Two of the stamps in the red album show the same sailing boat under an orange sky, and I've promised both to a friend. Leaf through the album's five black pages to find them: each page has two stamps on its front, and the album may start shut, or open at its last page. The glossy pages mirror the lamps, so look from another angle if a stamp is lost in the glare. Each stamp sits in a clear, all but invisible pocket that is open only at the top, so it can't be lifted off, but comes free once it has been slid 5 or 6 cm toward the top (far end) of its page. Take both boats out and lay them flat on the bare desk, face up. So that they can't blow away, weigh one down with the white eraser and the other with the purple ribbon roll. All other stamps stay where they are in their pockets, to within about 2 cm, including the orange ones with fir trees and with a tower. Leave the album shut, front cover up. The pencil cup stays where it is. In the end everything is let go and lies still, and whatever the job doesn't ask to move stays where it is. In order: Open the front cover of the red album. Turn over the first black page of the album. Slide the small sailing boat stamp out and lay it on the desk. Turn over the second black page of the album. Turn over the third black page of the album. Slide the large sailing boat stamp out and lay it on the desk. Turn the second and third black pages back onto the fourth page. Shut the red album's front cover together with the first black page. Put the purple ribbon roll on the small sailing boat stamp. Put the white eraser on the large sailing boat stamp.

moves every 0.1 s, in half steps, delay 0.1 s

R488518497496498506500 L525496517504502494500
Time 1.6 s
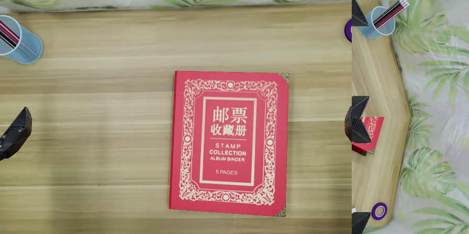C586 R580625273481558579597498524108e574613149 L417625274524557579595502470109e419615154

R476534495493496510500 L550492535507504488500
R470544494489496515500 L565488544511504483500
R480526495492498508500 L538492528507502490500
R480524495494498508494e508496494 L540490526505502490494e507506516
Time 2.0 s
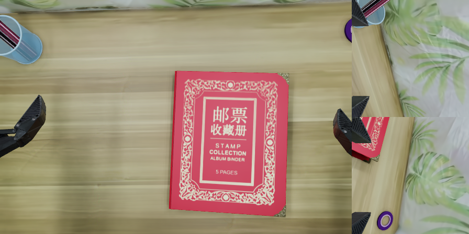C586 R574632272475561575596507526108e573613149 L427623281530550581594495468108e424618158

R475532491493496512494e508494492 L552486531507502486494e509508521
R479542487489498513495 L564482536507504484494
R486526493494500508500 L539490522505502490500
R480522493494498508500 L541484520503502486500
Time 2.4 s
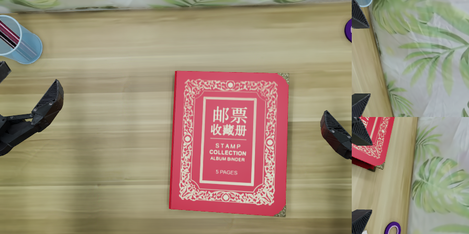C586 R571638270469562572595515527102e574613148 L436620286536544582593488466103e427620162

R475530487491498513500e510496495 L553482523503500482500e522508525
R471538486489498515500e512494495 L568474530505500478500e528508528
R491526489492500506500 L539486518503500488500
R489522489492500508494 L541484516501500486494
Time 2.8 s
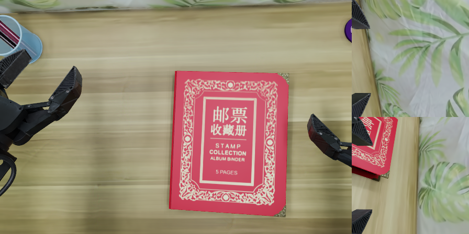C586 R566643268464564568593524527102e573613148 L446617290540538583591478466102e433621166

R481526485491500513494 L555478517499498478494
R475530483489500515495 L571468520498500472494e528506532
R473530480489500515494e504498496 L569468516494500472494e500502532
R471530478487500517500e506496496 L561474508490498473500
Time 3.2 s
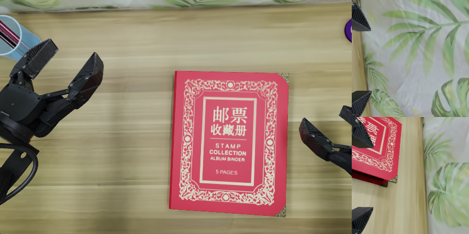C586 R561648265457564563590536525095e572613148 L461611293547532582585459467095e436622171

R487528479489502511500 L540482506491498481500
R485526479487504513500 L544486499485498479495
R476530473485504519500 L556482495480500473500
R474528473483504521494e500500498 L557486487474502473494
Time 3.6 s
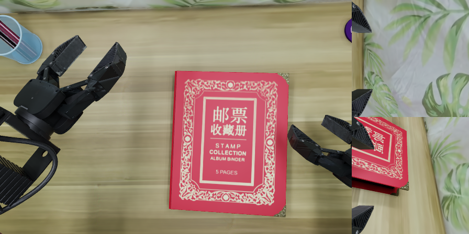C586 R556654259450565558585548519093e572613147 L472607292552533578577442473091e436622177

R476526471483506519494e506498498 L551492485470502476495
R488524471483506517493 L549496477469506480494e482498527
R486522467481506517500 L548500471469508482500e459496516
R488516475483508517495 L540508466469510490495
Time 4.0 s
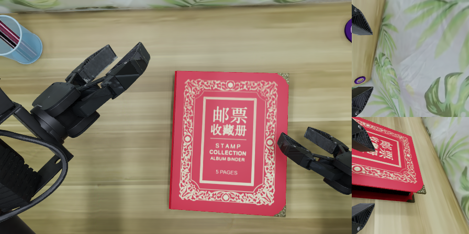C586 R552659253444565551579561509086e570614148 L481606286560542568567427486085e432621182

R491510483487506515500 L534512466474512494500
R493508486491506511500e504500500 L526508472480510493500e438488506
R498504494494504504500e514494495 L513504485488504497500e438488498
R503506490494502504500 L509508483490506501500
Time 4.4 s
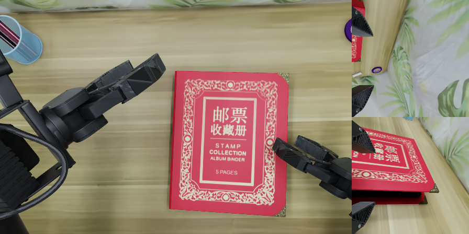C586 R550660251441565549575566502083e569614149 L485607281565547559563423492083e423620183

R501506490494502504500 L511504481490506499500
R499506490494502504500 L507504486490504501500
R500504492494502504500 L507504488492504500500e458486505
R502504492496502504500 L507502490494504498500e454484505
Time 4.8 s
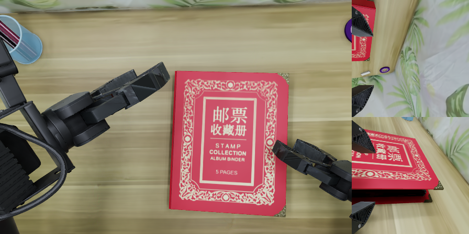C586 R550661249440564548573569500083e570614149 L487608279567550554562422495083e418619184

R502504492496502502500 L505504486494506500500
R500504492496502502500 L507502486492506500500
R500504494496502504500 L505502490492504500500
R500504496e521490491 L504502496
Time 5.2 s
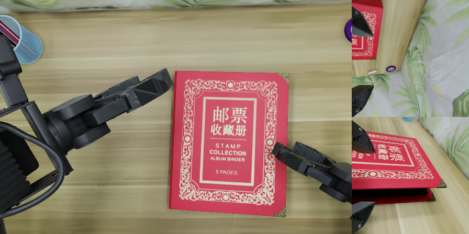C586 R550661248439564547571570497083e572613148 L488608276569553549562422496083e413617185

R502502498e521490491
R504506494
R500502496
hold
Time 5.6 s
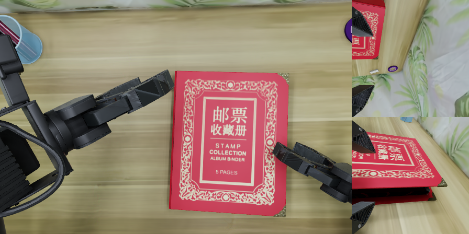C586 R550661248439564547571571496083e574612147 L488608276569553549562422497083e413617185

hold
hold
hold
hold
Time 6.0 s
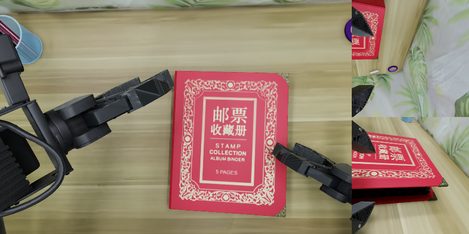C586 R550661247439564547571571496083e573612147 L488609276569553549562422497083e412617185

hold
R488502499
R474504498
R460502498
R454498501 L500498500
R464488502e504496492
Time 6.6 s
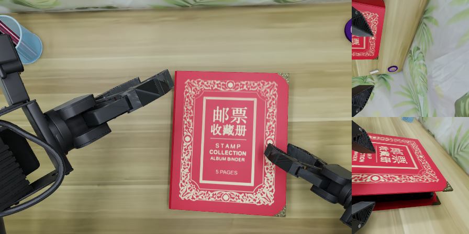C586 R542661247439564547571570496083e571613146 L488609276569553549562422497083e412616185

R476478503e520492493 Le488496499
R496474496 L502498498e488496497
R494460498
R490444507e518496505
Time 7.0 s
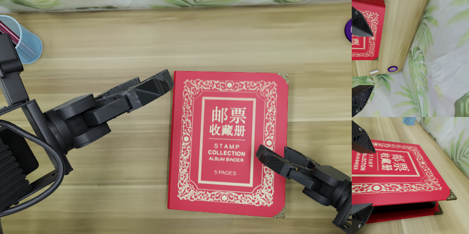C586 R540654247439564547571571496083e573612146 L488608276569553549562422497083e411616185

R485438509e548482491
R478442499 L502498500
R470438496
R474454498e559466486
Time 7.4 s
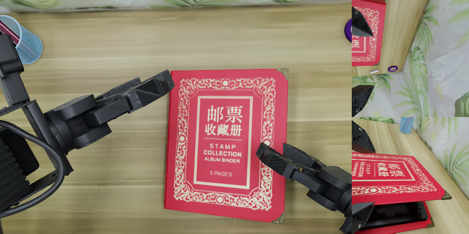C586 R536642248439563548570571496083e580609146 L489608276569553549562422497083e411616185

R470456498e560466490 L502498500
R464450494
R460450496
R456452499
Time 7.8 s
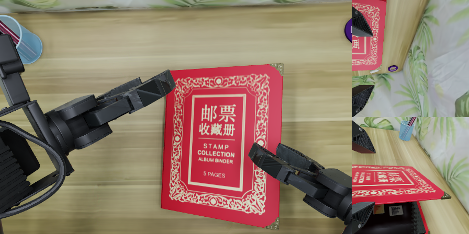C586 R531633248439564547571570496083e587606146 L489608276570553549562422497083e411616185

R450446501
R452450503
R450454503
R444452503 L500498500
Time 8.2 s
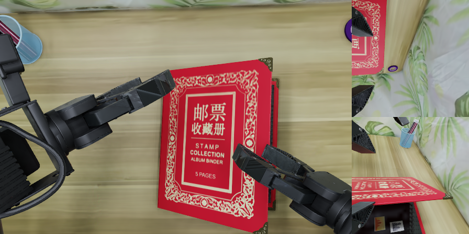C586 R522625249440565547571570495083e589606150 L489608276569553549562422497083e411616185

R444454503 Le490496499
R442458503 L502498500e490496499
R436460504
R438462504
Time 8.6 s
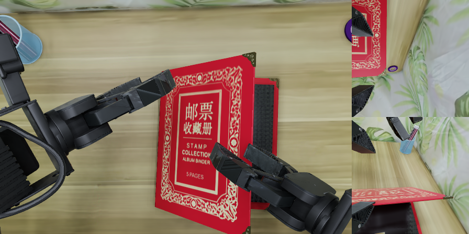C586 R510616249440565547571570495083e586611159 L489608276569553549562422497083e410616186

R436466504
R430468504 L502498498
R434468504e482518559
R432472504e486514561
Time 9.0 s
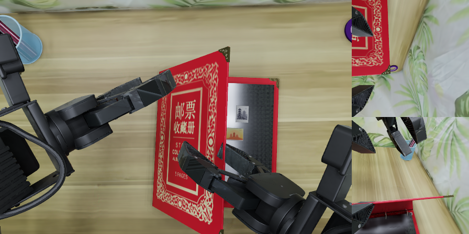C586 R498611250439564547571570495083e580615168 L489607275569553549562422497083e410615186

R430480504
R440484500
R438486502e475510552
R432492506e474508560
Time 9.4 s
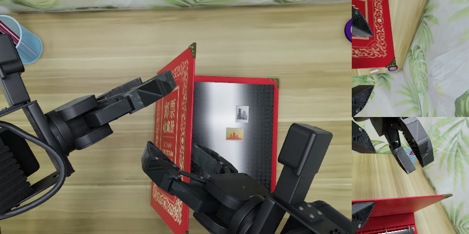C586 R488609251439564547571571495083e575618176 L489608275569553549562422497083e410615186

R450494501
R478496497 L502500500
R498498502e524490525
R528510502500502498500e563478508 L480502501
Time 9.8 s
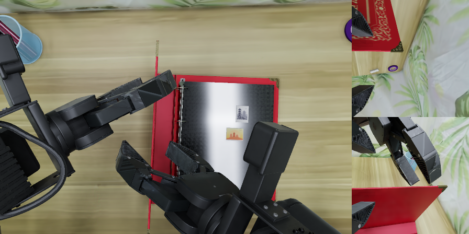C586 R482609250439564546570571496083e578616180 L489607275570553548562422497083e409615185

R556522501 L460506502500500502500
R556524499 L456512505
R560528498500502494500 L448514505498500506500
R564528496 L434516504498502508500e447470493
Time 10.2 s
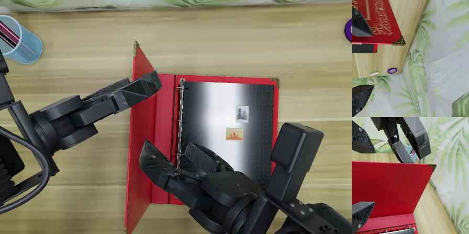C586 R491612250440564547571570496083e589611177 L482609275569554548563423496083e404613184

R558526499 L436514508500500508500e452472495
R556526497498500496500e558456464 L438518508498500508500
R558526497500500496500 L434524504498500508500
R560528498500500494500 L432524508499500510500
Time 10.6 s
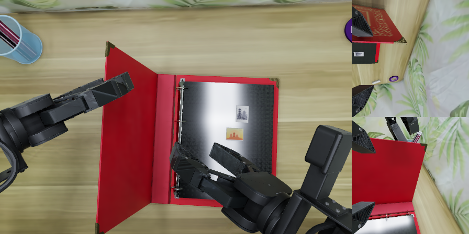C586 R504618249441566547573569496083e602602168 L468613276566559547568427496083e396607183

R556536495500500492494 L434530506499500510500
R556542495499502490494 L434534506499500510500
R552544493497502490495 L436536506498500508500
R550542493498500492495 L440540506498500508500
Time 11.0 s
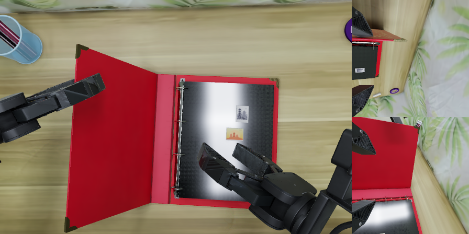C586 R513624248444569546576565496078e608595161 L457618277563563546572431495083e391604181

R554544493500500492500e507476455 L440546504499500510500e482484493
R554544493499502490500e499482456 L444544503496500508500e480482495
R552542493498502492500 L446548503497500510500
R552542493500502492500 L448552503499500510500
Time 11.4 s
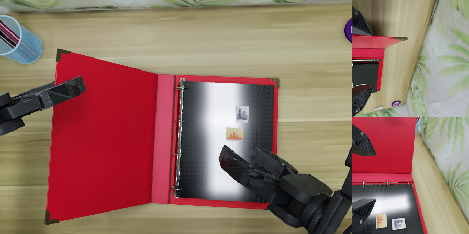C586 R523632247448572546580560496075e609589153 L445629278558568545578437496083e388602180

R552542493500502492500 L454550503498500508500
R546544491498500492495 L458552503498500508500e488488495
R548546493497500490495 L460556504498502508500e480482493
R546546491500502492500 L460560500497502510500
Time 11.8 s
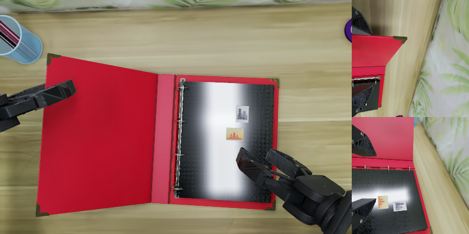C586 R531640245452575546583556496071e610586149 L437639279554571544581441495083e388601179

R533554490500502492500e486502475 L466564498497500510500
R525564486497500490500 L470564500499500510500e488488493
R515558489498500492500 L476554501498502508500e477478491
R515560489498500492500 L476562495497502510500
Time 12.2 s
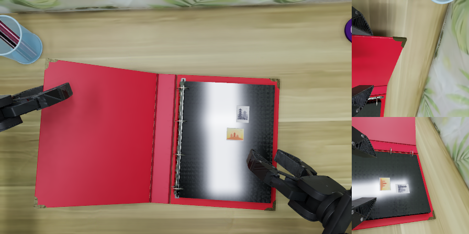C586 R538652243458578546587550495070e608586145 L430653279548576543586449495083e386599179

R517566487498500492500 L480568497497502510500
R513556489500500492500 L486556497498500508500
R506528494 L490550499498500508500e496496500
R498508498 L490556501499500510500e498498502
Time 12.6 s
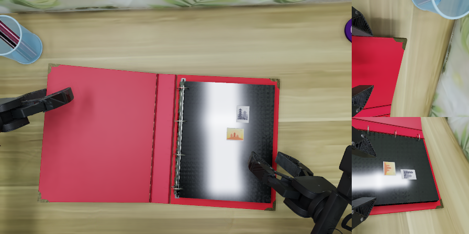C586 R540661242461580546589546495070e606587144 L426663279544579543589454495083e385599178

L490550497498502508500
L494534498
L492518500
L486510501
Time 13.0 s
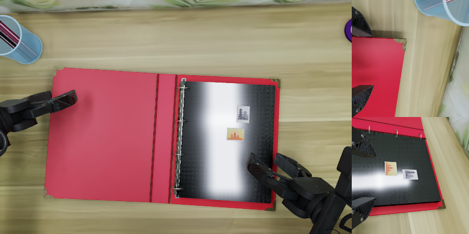C586 R540661242461580545589546495070e606588144 L424670279541581541590457495083e385598179

L480498503
L476494503
L491470490500498500495
L509452477500498502495
